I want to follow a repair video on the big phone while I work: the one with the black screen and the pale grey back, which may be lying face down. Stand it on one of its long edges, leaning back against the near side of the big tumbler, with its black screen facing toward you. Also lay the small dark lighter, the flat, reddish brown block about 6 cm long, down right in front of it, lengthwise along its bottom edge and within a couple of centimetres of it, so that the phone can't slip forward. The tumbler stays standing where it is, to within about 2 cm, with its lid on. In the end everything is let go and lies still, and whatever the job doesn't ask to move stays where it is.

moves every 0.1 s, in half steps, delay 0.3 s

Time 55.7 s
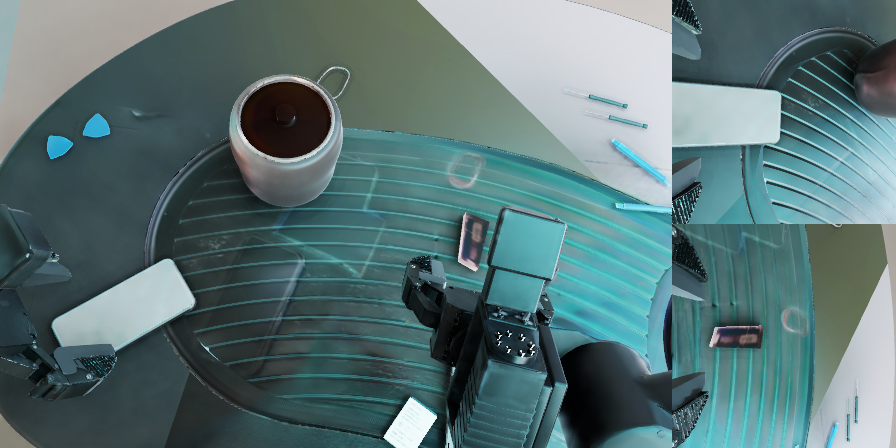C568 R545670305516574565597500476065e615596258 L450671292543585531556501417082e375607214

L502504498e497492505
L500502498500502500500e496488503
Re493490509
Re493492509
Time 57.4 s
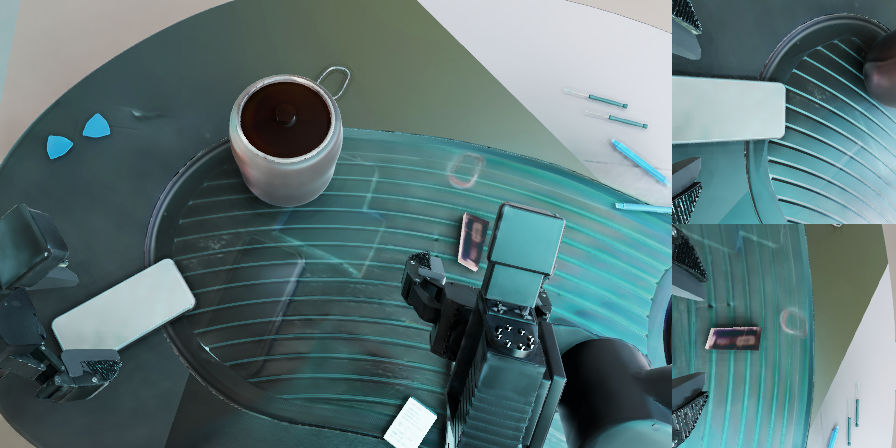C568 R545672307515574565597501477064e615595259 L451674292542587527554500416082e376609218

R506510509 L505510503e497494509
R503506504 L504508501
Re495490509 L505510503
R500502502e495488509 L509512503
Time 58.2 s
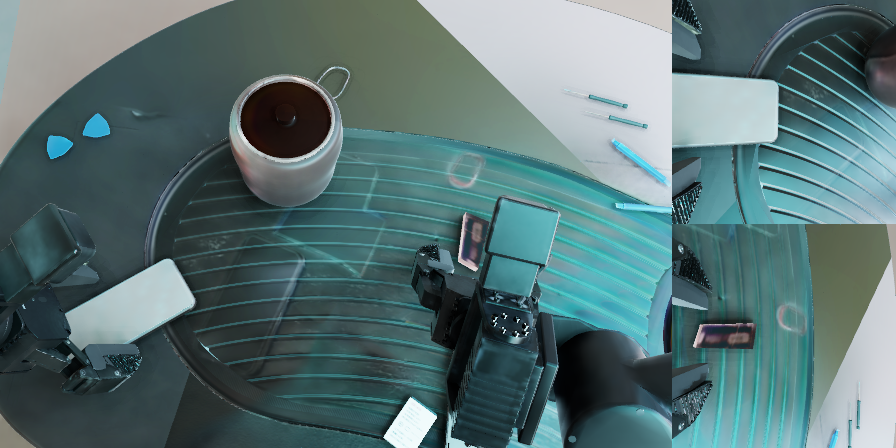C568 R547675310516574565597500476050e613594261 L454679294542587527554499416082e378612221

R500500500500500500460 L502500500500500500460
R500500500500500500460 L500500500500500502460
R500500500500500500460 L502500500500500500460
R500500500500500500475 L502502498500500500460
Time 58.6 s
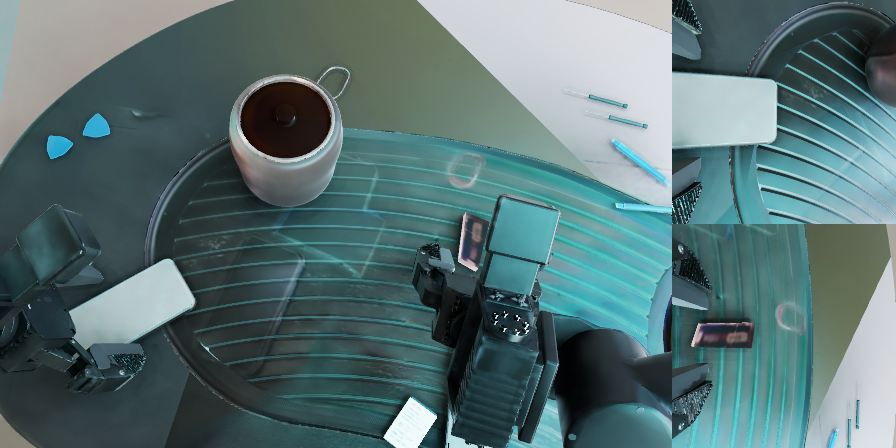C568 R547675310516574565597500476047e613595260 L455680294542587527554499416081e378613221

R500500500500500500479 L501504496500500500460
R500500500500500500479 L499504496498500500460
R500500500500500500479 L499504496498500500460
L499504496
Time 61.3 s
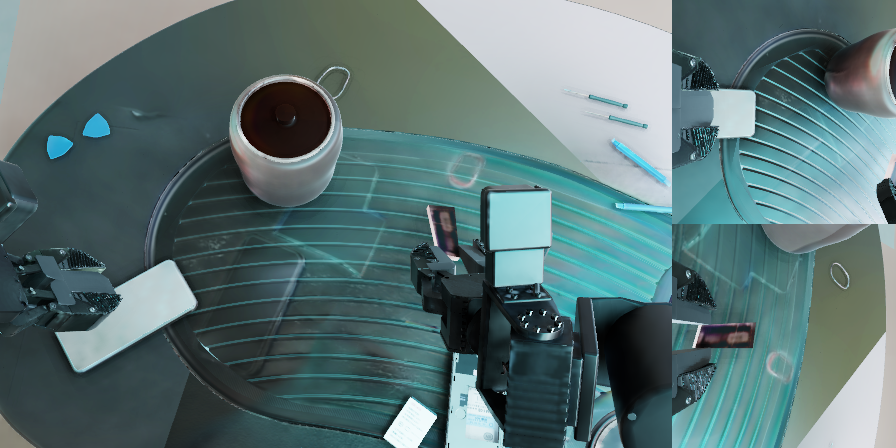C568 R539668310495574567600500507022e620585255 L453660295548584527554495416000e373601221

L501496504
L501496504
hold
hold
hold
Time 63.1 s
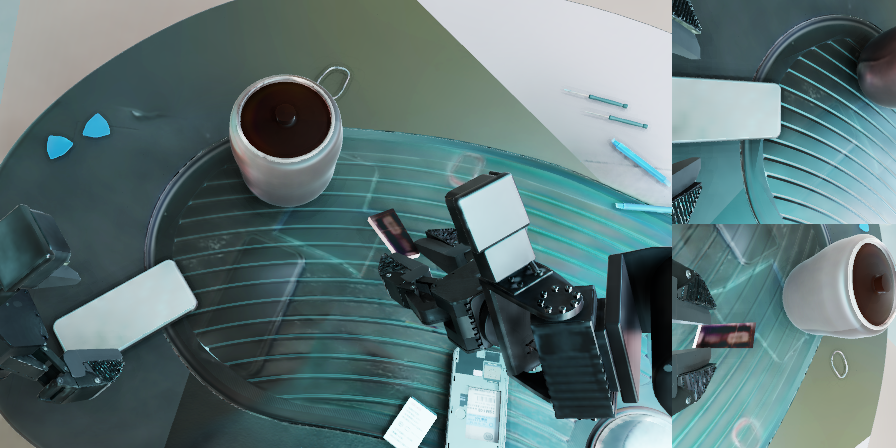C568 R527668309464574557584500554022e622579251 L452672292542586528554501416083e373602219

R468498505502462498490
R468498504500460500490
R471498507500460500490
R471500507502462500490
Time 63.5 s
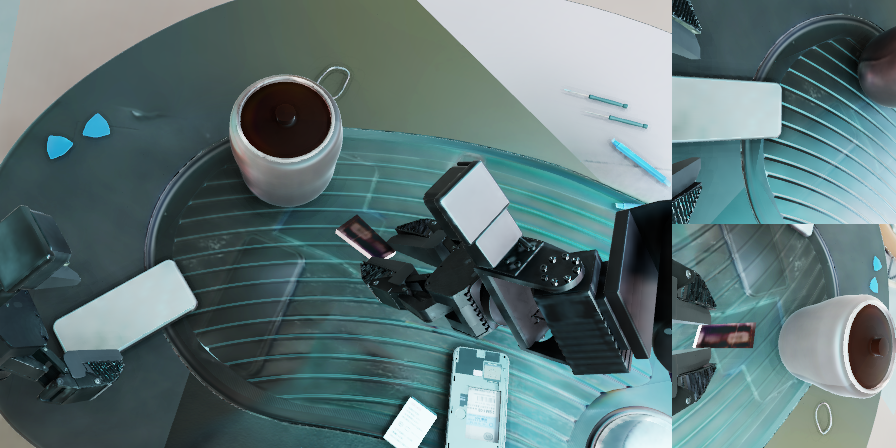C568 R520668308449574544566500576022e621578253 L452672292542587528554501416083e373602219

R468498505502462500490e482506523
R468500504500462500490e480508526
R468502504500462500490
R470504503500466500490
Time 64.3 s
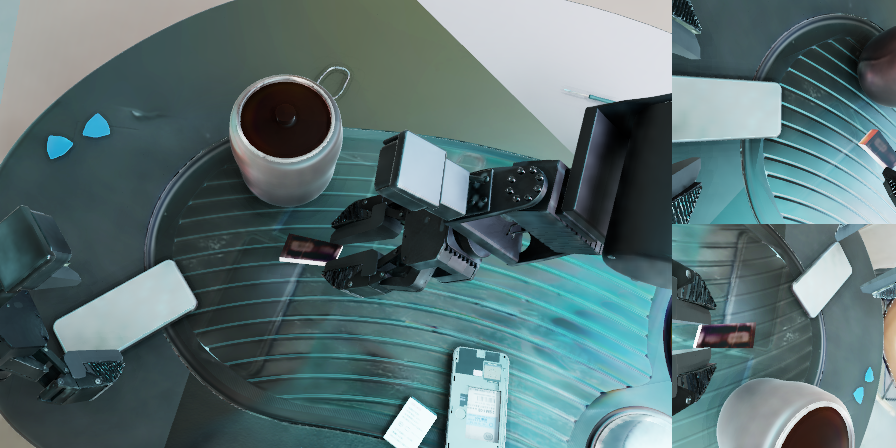C568 R507668308434574511516500599022e612576263 L452672291542586528554501416083e373602219

R490512500500488500490
R490512500498488500490
R492510501498492500490
R494506501500492500490
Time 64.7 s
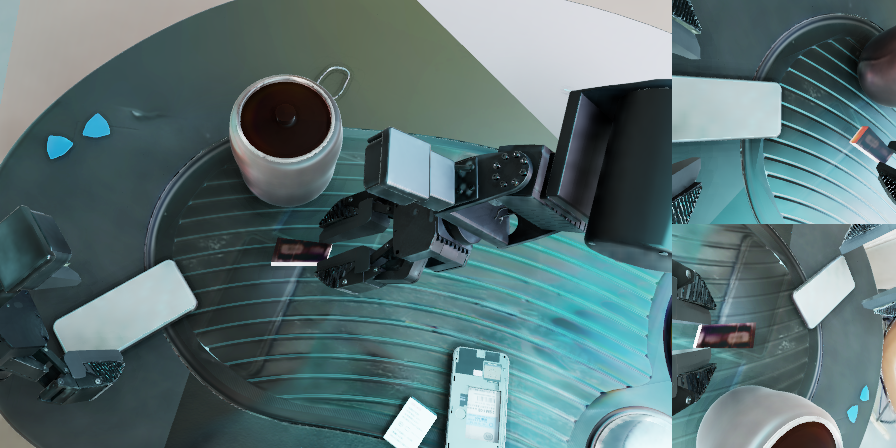C568 R505669308433574504505499600022e609577266 L452672291542586528554501416083e373602219

R492502499500490500490
R494502499
Re500510500
hold
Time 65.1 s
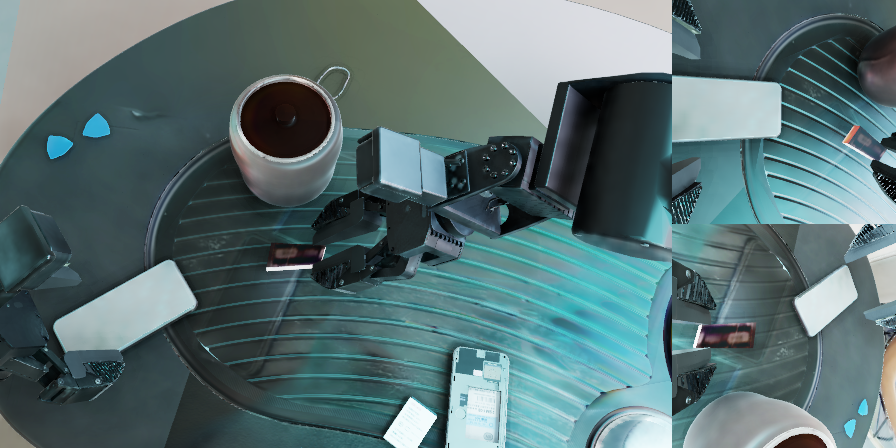C568 R504671308433574500499500600022e607577268 L452672291542586528554501416083e373602219

hold
hold
hold
hold
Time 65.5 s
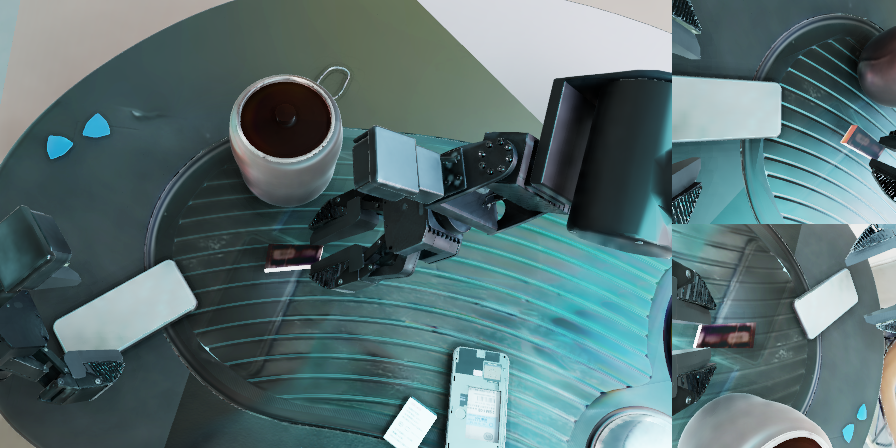C568 R503671308433574498497499600022e607578269 L452672292542586528554501416083e373603219

R499508504 L504510501
R499518508 L509518505
R502518510 L513524506498502498500
R501514506 L511520506
R501510504 L509518505
R501510504 L507514505
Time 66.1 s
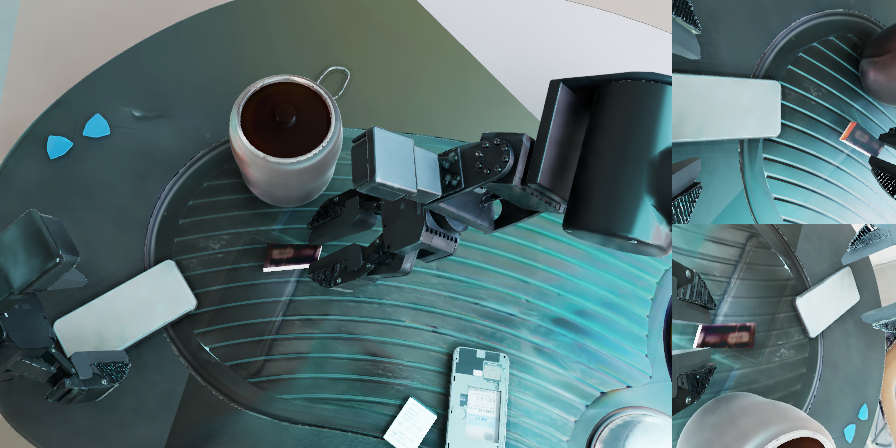C568 R503673309433574498496500600022e606579269 L453675292542586528554501416083e374605219

R501508504 L505512503
R501508504 L505510503
R500504502 L502506502
L505506503
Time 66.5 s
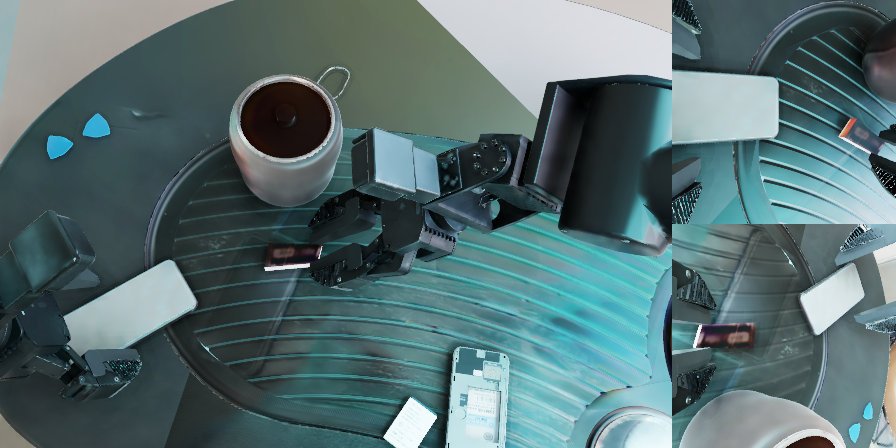C568 R503675310433574498497500600022e606580270 L455678293543586527553500416083e376609220

L505510503
R500502500500502500514 L504508501498500500460
R500502500500502500509 L500502500498500500460
R500500500500500500507 L498498502500500500460
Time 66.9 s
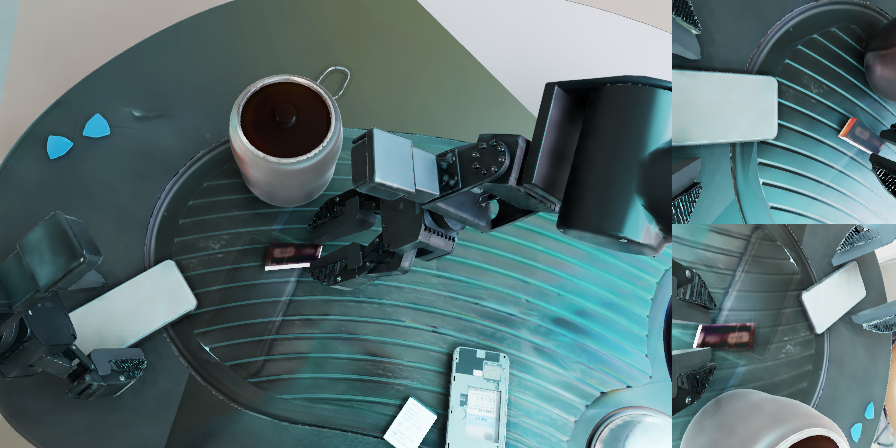C568 R503675310433574498497500600022e605581270 L456680293542586527554500416083e377610221

L495500497498500500460
L495502495498498500460
L495502495498498500460
L497502496498500500460
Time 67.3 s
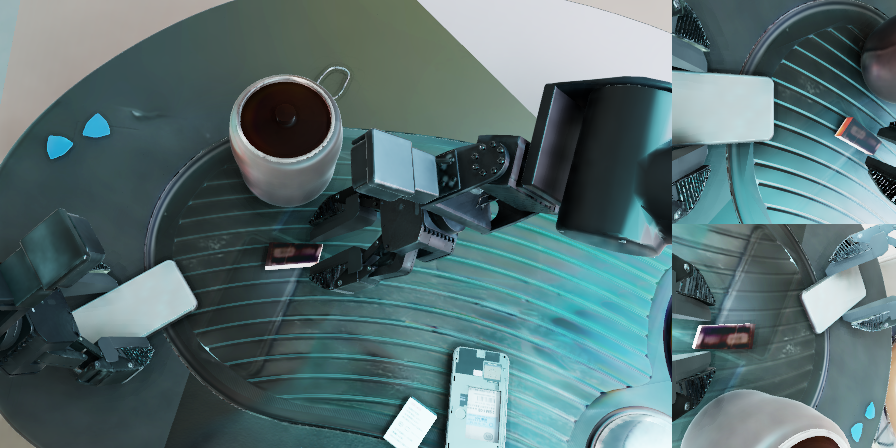C568 R503675310433574498497500600029e605581270 L456679294543586527553500415064e377611221

L497502496
L498502498
L498502498
L498502498
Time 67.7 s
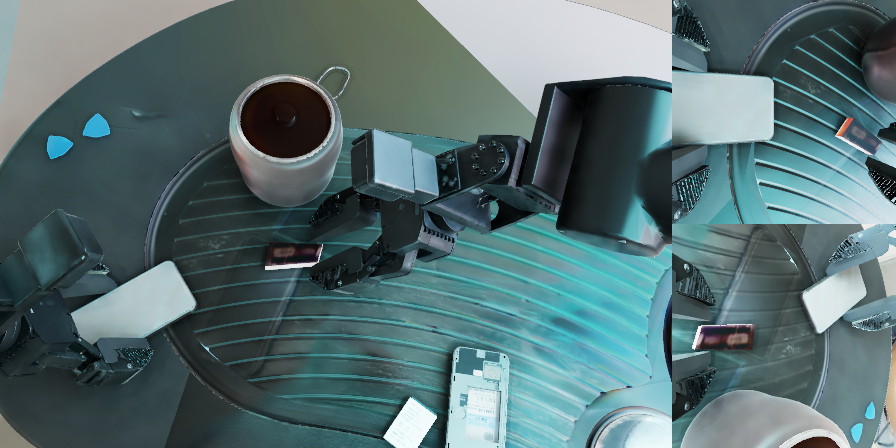C568 R503675310433574498497500600029e605581270 L456679294543586527554500416064e377610221

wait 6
R504492499 L500500498
R508482501 L500498498
R510474498 L500494498
R510472496 L500492500
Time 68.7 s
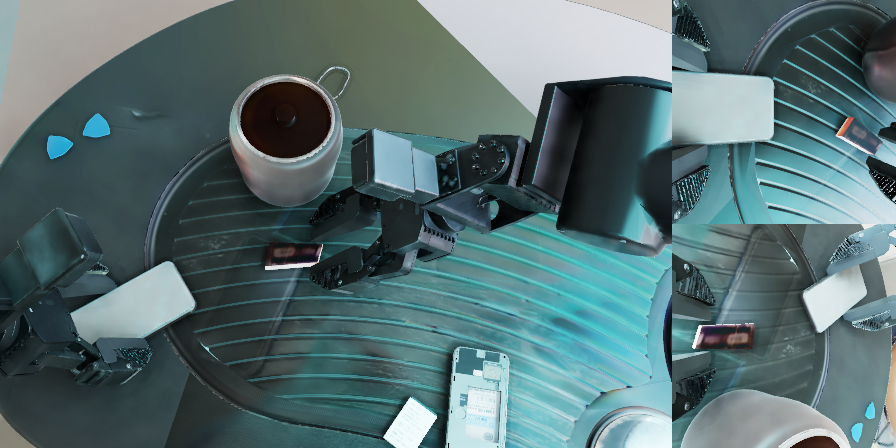C568 R503675310433574498497500600029e605581270 L456679294543586527554499416064e377610221

R508476497 L500490502
R506482497 L503490504
R506486497 L503490506
R506486497 L505488507
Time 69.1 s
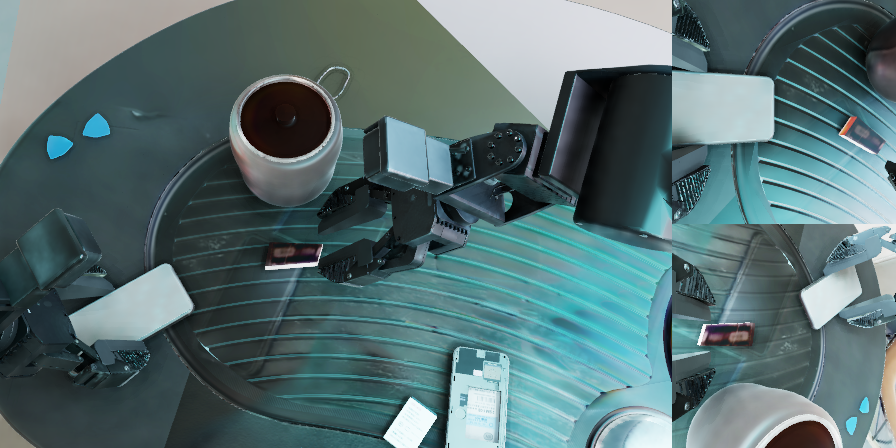C568 R505671311433574499497499600029e607579268 L455679293542587526554499416064e377610222

R503486495 L505488507
R503486495 L505486507
R503488495 L506486509
R502494498 L504488510
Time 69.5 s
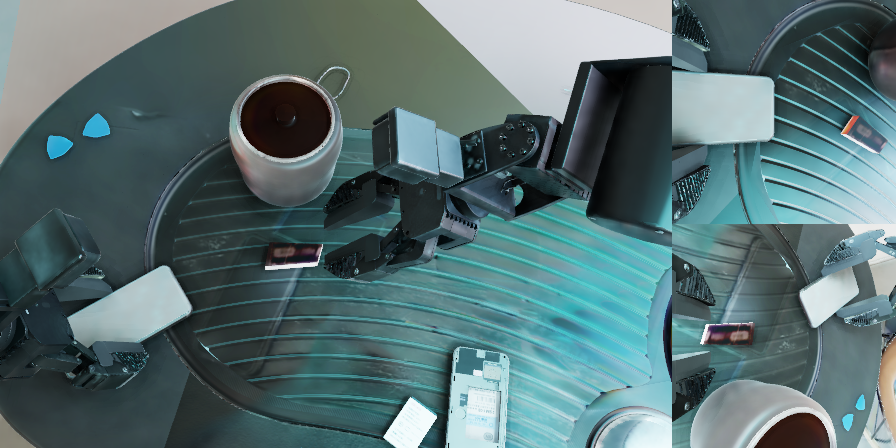C568 R507668311433574499497499600029e609577267 L455679292542587525554498416064e377610222

R499498496 L504490510e496490503
R499500496 L506490509
L503494506
L502496502
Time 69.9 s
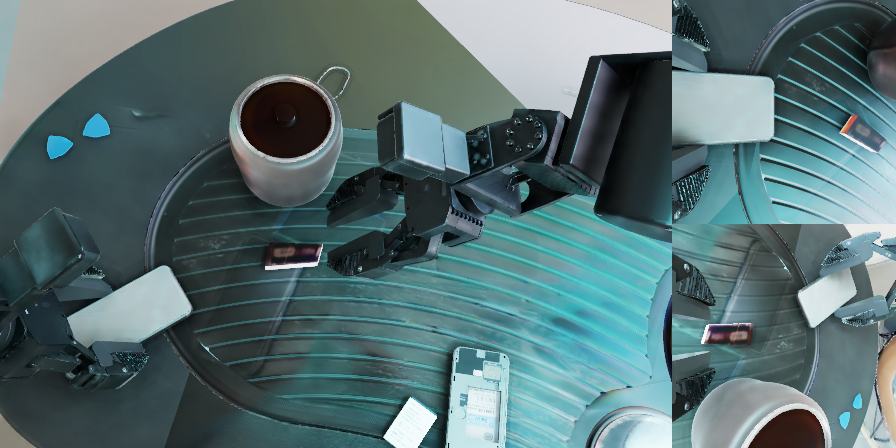C568 R507666311433574499497499600029e610576266 L455678292542587525554498416064e377610222

L502496502
hold
hold
hold
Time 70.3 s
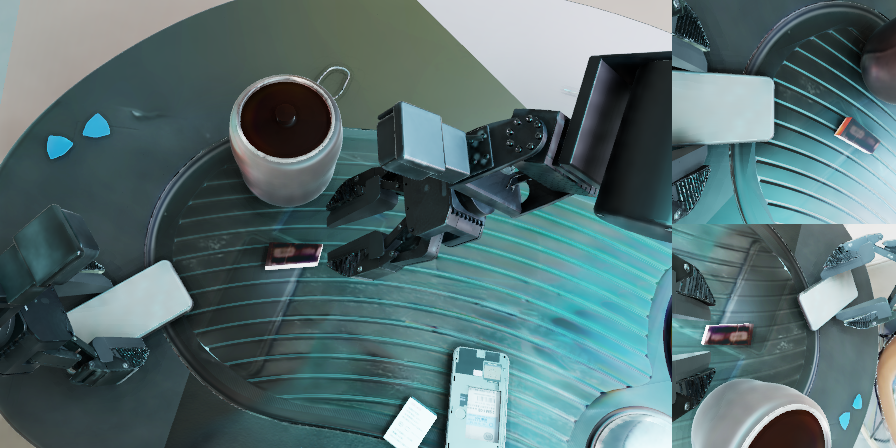C568 R507666311433574498497499600029e610576266 L455677293542587526554499416064e376609222

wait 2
R498496500504496499516 L500484500
R498492500508494501516 L500468500
R496482499517488503513 L499444504
R498478498521482506506 L499430506
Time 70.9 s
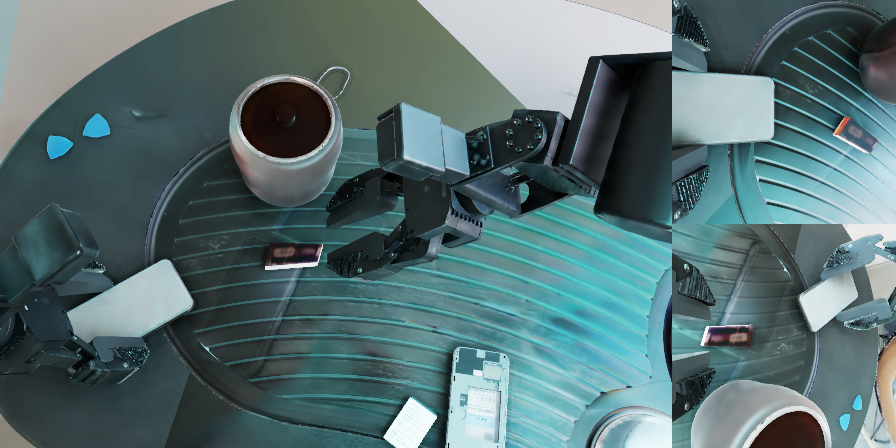C568 R507666310433574498497499600031e610576266 L456677293543587526554499416064e376609222

R496482499517486505500 L501440508
R497482496519484505500 L508454513503498495490e493474509
R493474497527478505500 L516464509503498491490e491472506
R495470497530476507500 L518472511500498488490
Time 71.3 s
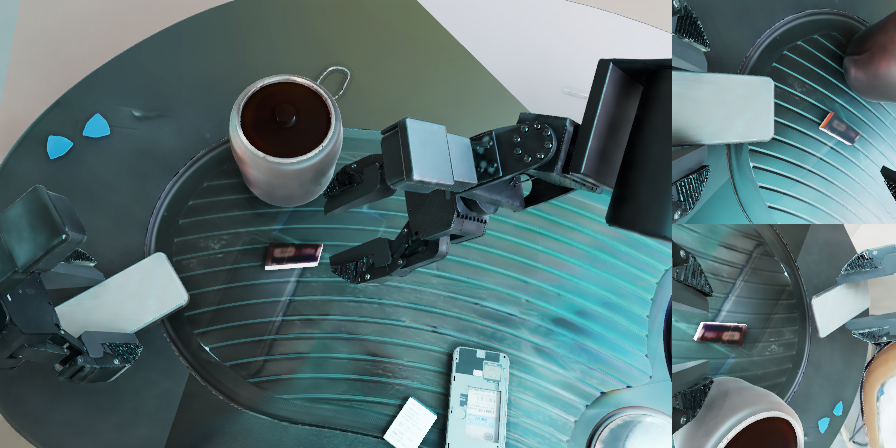C568 R507662310431572500487488598045e612575264 L456667293543587526554499416064e376607224

R493470495530474507500 L524480512500498486490
R495472495530474507500e517514483 L527482514501498484490
R493470497530476507500e515516483 L530482511499498484490e497498496
R493470497528476509500 L526484510499498484490
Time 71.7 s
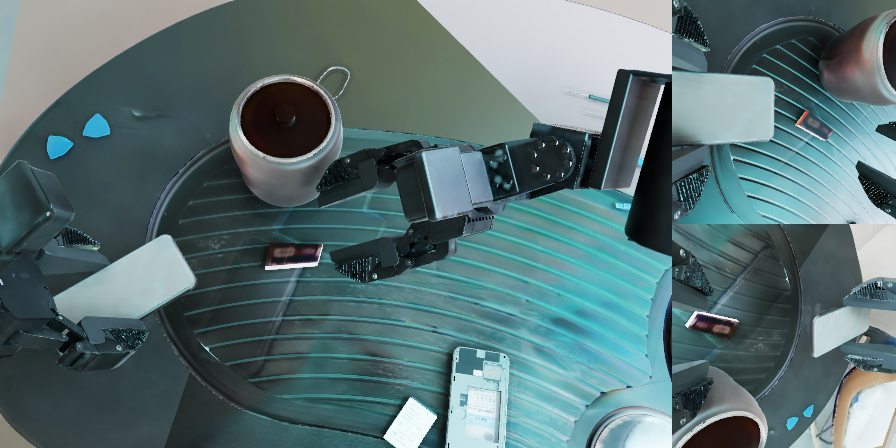C568 R505657310428569503473468591045e614576261 L459660294548584527554496416064e375604226

R491470495530474509500 L524484512499498484490
R496472501530476509500 L524486510500498486490
R496470501530478507500 L528484511499496484490
R496470501530478507500 L530482511499498484490
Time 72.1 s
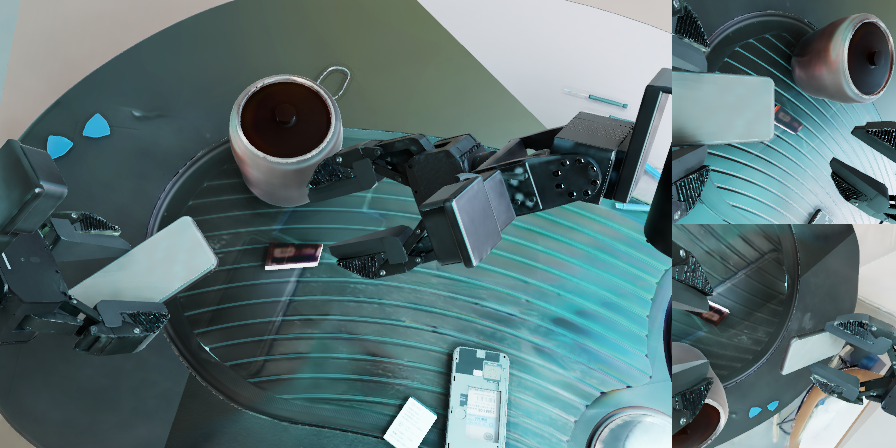C568 R504651309424565504459448575045e617577259 L466656297557577528554490417064e375604225

R494468501532476509500 L526484512499498484490
R496468503532476509500 L528482511499498484490
R496470503530476507500 L528484509499498484490
R496470501530476507500 L530482511499498484490
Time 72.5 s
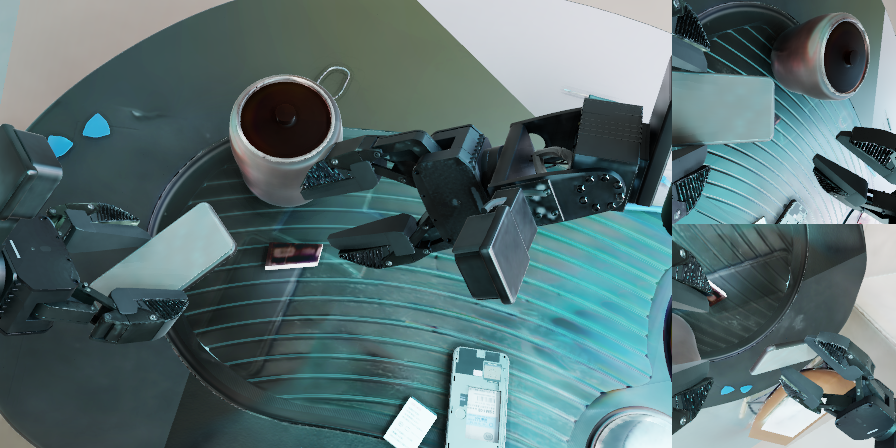C568 R503645308420560504452433557045e617577258 L470653299564572528554485417064e376606225

R494470501528478507500e497508505 L526484510499498484490
R496480503517486505500e498510502 L517488507500498490490
R496484503515488504500 L513492506501498492490
R498486500517488503500 L513492506501498492490
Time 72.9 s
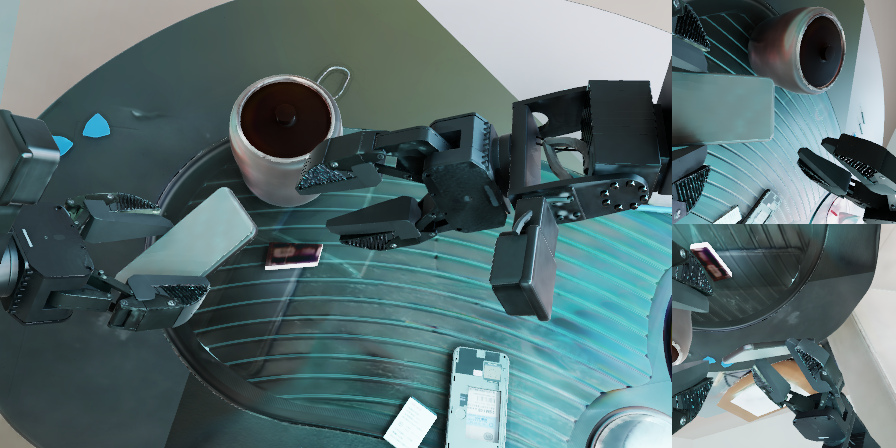C568 R502639308417555502448420531045e617577258 L476650301571565529553479418064e377609225

R496484501515488504500 L513492506499498492490e510520500
R496486501513490504500 L511492504499500492490e510520500
R496490503509494503500 L509494503
R498492500507494503500 L507496505499498496490
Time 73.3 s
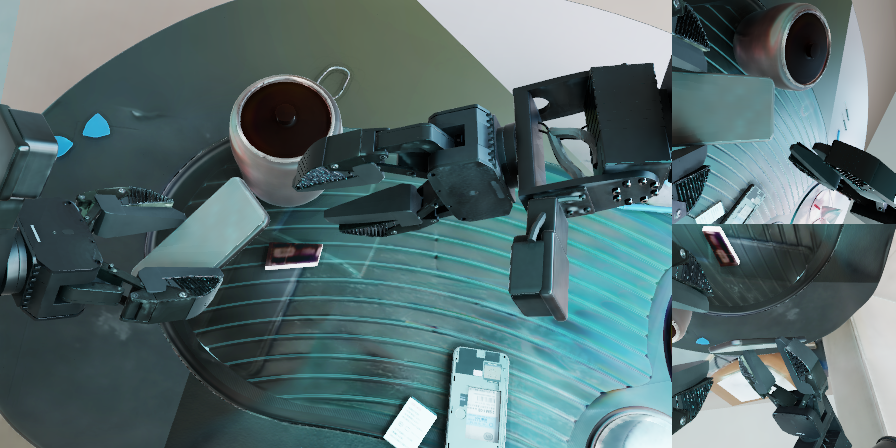C568 R501635308415553500448416513045e616578259 L480648302575559530553475419064e378611225

R498490500511492502500 L509494507499498494490
R498490500511492502500 L509494505501500494490
R498492500507494503500 L507496503
hold
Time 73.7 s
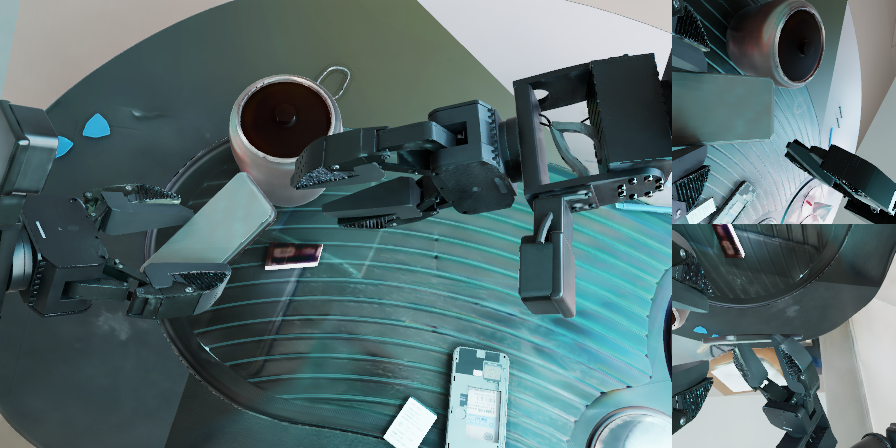C568 R501633308414551499449414504045e616577260 L482647303577557530552473419064e379614225

hold
hold
hold
hold
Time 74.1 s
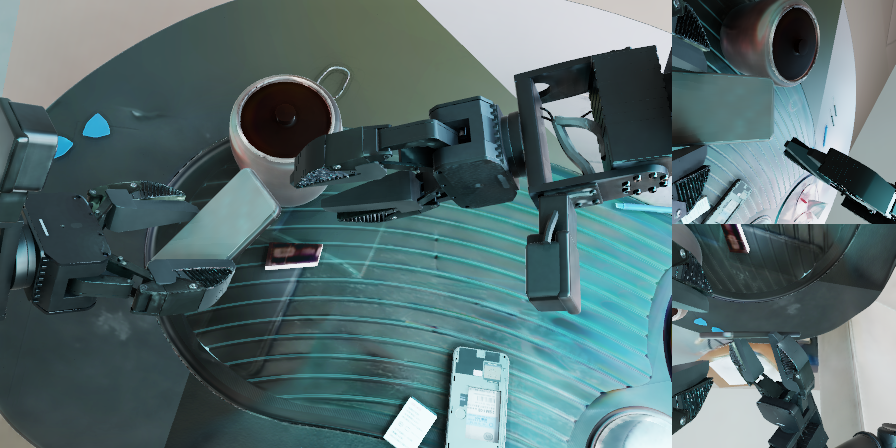C568 R501632308413550498450413499045e616577260 L482646303578555531551472419064e380615225

R486510498
R473518499
R465522496500500500484
R469520495500500500484
R473516495500500500487
R479514496500500500495
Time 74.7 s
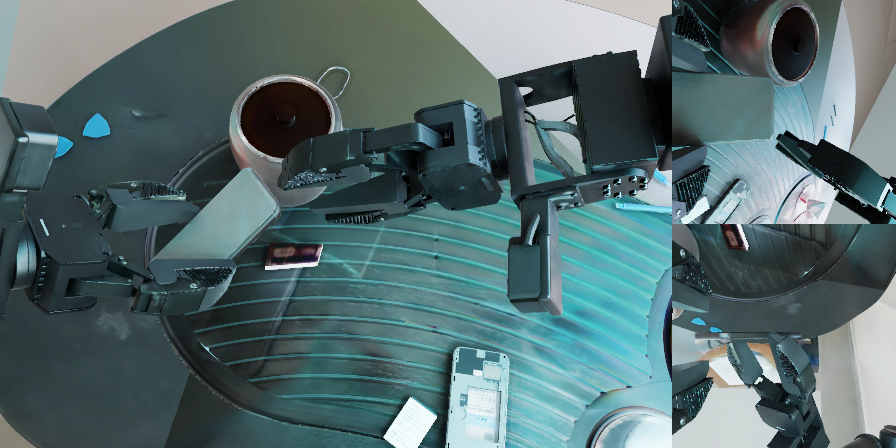C568 R497634308413550499450413499044e614578262 L483646303578555531551472419064e380615225

R483512495
R487510496
R489508498
R491508497
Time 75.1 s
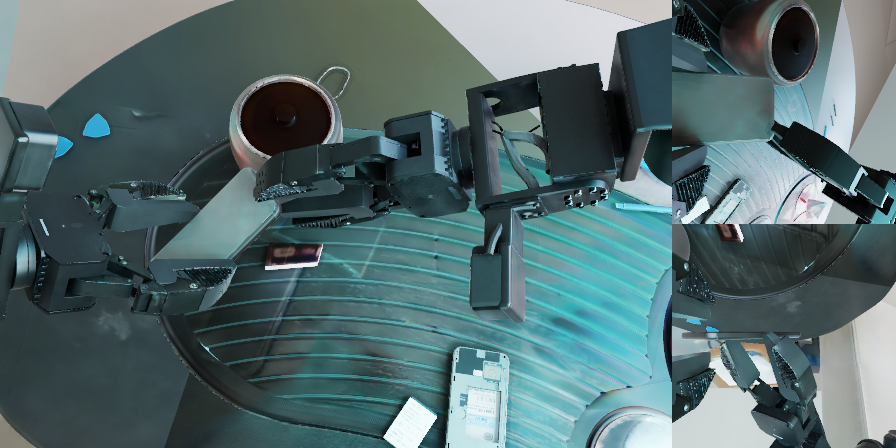C568 R493637308413550499450413499030e612579264 L483646303578555531551472419064e380615225

R489508498
R489508498
R491506497
R496504499500500500469
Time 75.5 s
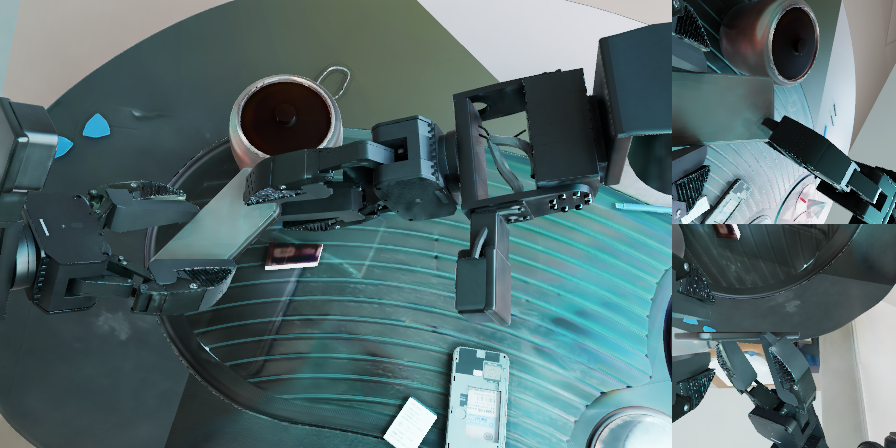C568 R490638308413550499450413499030e611580265 L483646303578555530551472419064e380615225

R498504498500500500469
R500502498500500500477
R500502498500500500492
R500502498500500500492
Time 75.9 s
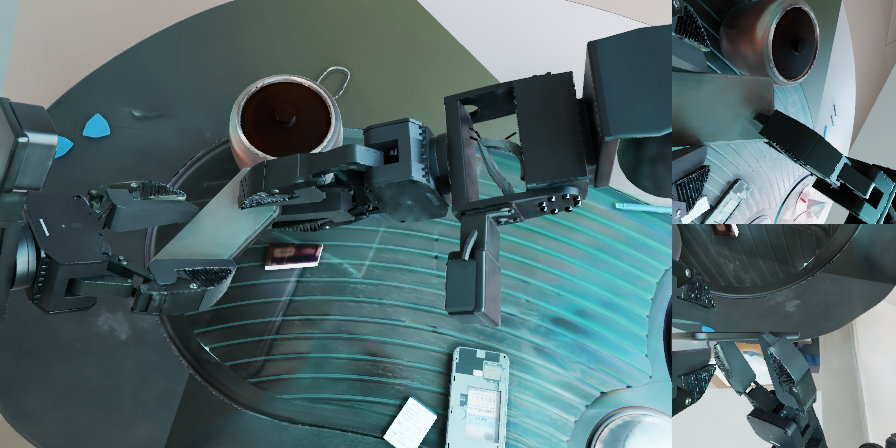C568 R489639308413550499450413499015e610580266 L483646303578555530551472419064e380615225

R500502498500500500492
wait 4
L500498500500500500519
L500498500500500500519
L500498500500500500517
R500496502 L500502500500500500510
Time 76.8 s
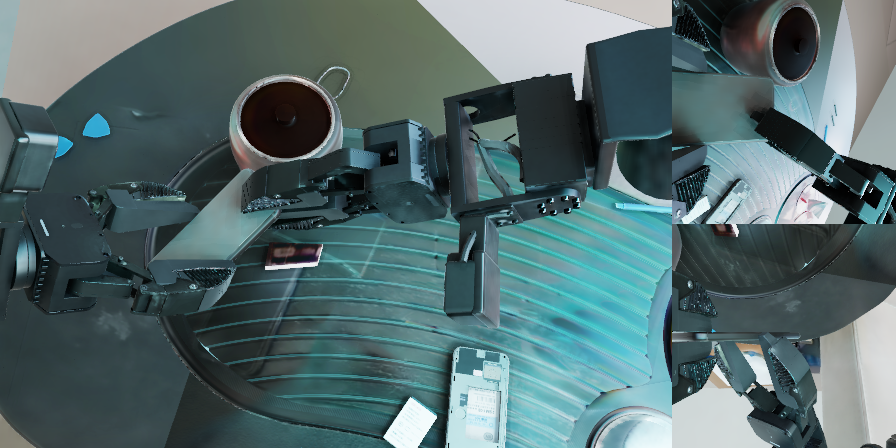C568 R489639308413550499450413499008e610580266 L483646303578555530551472419064e380615225

R500496502
R500496502
R500496502
hold
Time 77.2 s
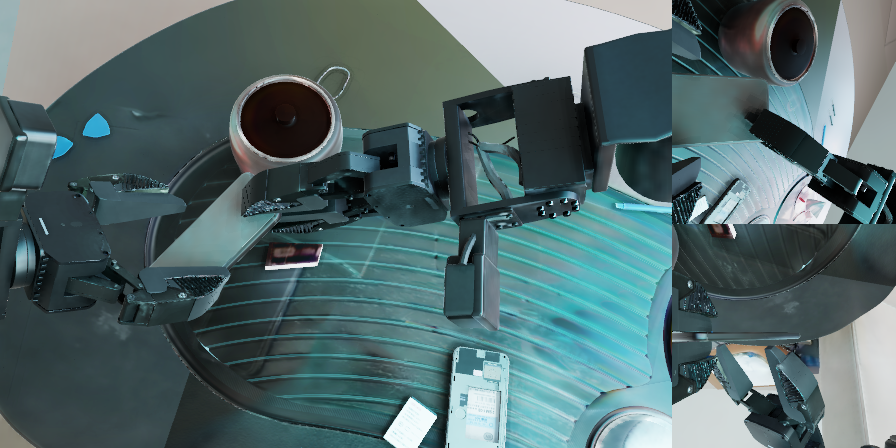C568 R489640307413550499450413499008e610580266 L483645303578554531551472419083e380615225

L491488497
L484476499
L468456502
R502500500496500501492 L458444501
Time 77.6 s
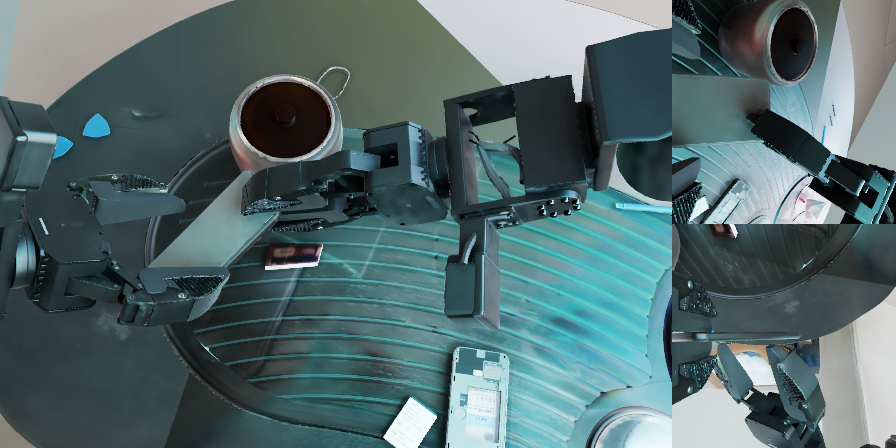C568 R489640307413550499450413499008e610580266 L483645303578554530551472419083e379614225

R502502502496502499492 L452436504
R503504504 L464456504
R504508501487506498492 L464460502
R510512500477512498492 L457452499
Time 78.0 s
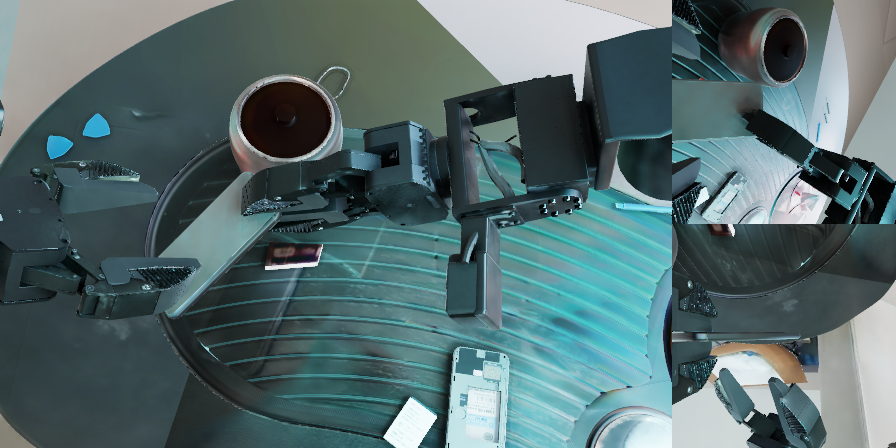C568 R489639307413550498450413500008e610580266 L477636303579554530551471419083e376608223

R511512502483510497492 L464462504
R513514502477512496492 L480482503e497494496
R514516500469516495492 L491492497e500504500
R519522505465518496492 L496492501
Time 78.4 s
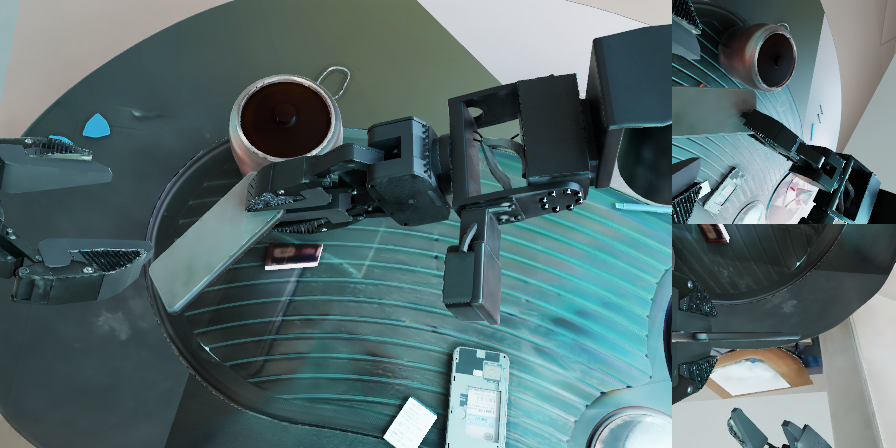C568 R490640308414551499449415510008e610580266 L469627303578554530551472419083e373600221

R521522504465518496492
R521524504464520494492
R521522504464520494492e508516490
R518522501464518494492e508518490
